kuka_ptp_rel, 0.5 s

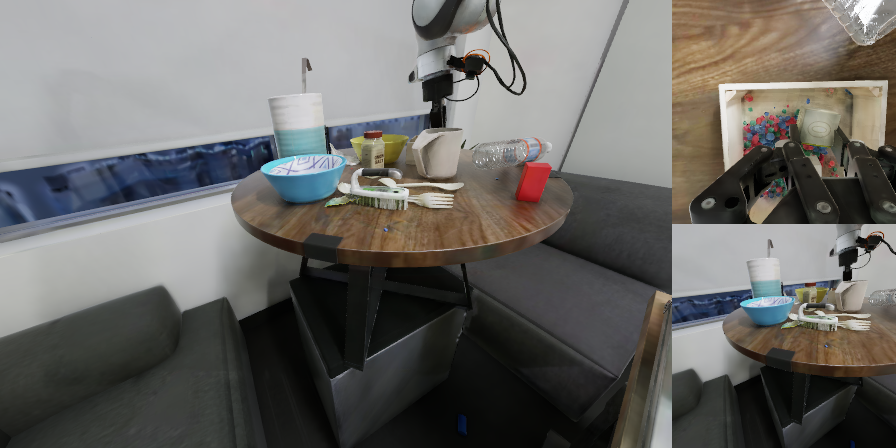R joints -10 13 0 -101 -6 105 -34, 567 -124 50, -17 -7 -98, -46 89 2, 32. Camera 184 489 168, 74 -47 -47, -57 -82 -7

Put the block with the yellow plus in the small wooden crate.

PTP_REL {A1 0.04, A2 0.41, A3 -0.04, A4 -0.90, A5 -0.07, A6 1.25, A7 0.49}
GRIP(0.0)
